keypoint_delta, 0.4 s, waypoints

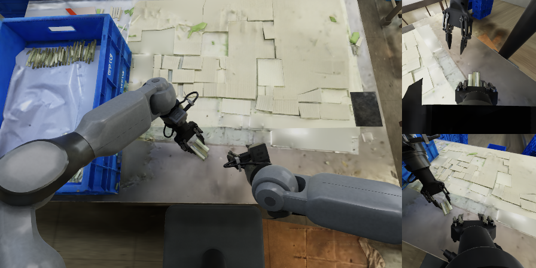R 89 782 176, -16 87 48, 95 -1 32, 60. L -51 837 194, 37 87 -33, -66 0 -75, 48. Camera 848, -5 96 28, 100 5 0

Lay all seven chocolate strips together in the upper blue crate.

R500500501503501501494501498 L495480500503500504497500496
